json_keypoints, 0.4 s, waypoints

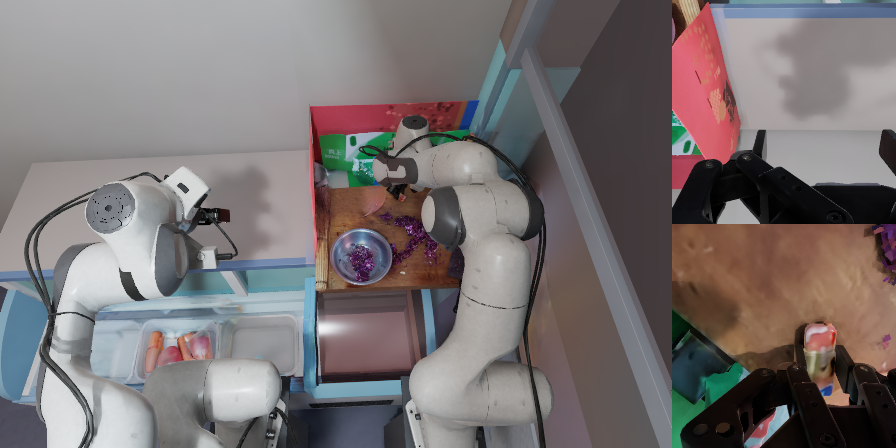R 677 -192 17, 0 1 -100, -74 67 1, 28. L 345 314 405, 48 0 -88, -3 100 -2, 87. Camera -102 -1 1136, 51 2 -86, 0 -100 -2
{"right": {"points": [677.7, -193.1, 137.0, 695.3, -208.1, 16.8, 659.6, -175.8, 17.2]}, "left": {"points": [286.9, 313.5, 510.2, 342.8, 367.2, 404.2, 346.4, 260.3, 405.9]}}

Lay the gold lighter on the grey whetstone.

{"right": {"points": [707.5, -226.3, 165.2, 711.8, -227.4, 44.8, 702.0, -210.0, 46.0]}, "left": {"points": [286.9, 313.5, 510.2, 342.8, 367.2, 404.2, 346.5, 260.2, 405.9]}}
